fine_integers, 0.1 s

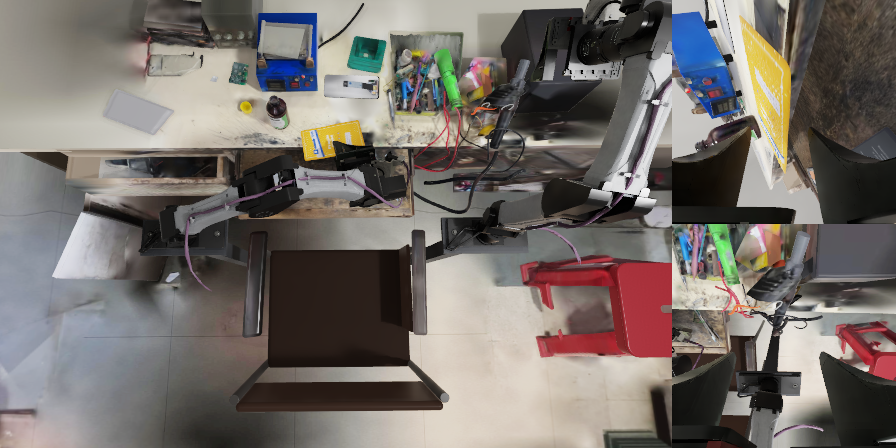R 269 -438 405, 48 2 -88, 2 -100 -2, 87. L 233 -10 89, 87 17 -46, -45 -8 -89, 58. Camera -146 4 1058, 18 0 -98, -1 -100 0
26887,-43782,40486,-30245,-181,-7724,8699,23286,-969,8897,-16654,13751,-8295,5777

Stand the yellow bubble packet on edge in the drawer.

26895,-43780,40497,-30242,-175,-7734,8700,23238,-857,8718,-16682,13772,-8266,1509
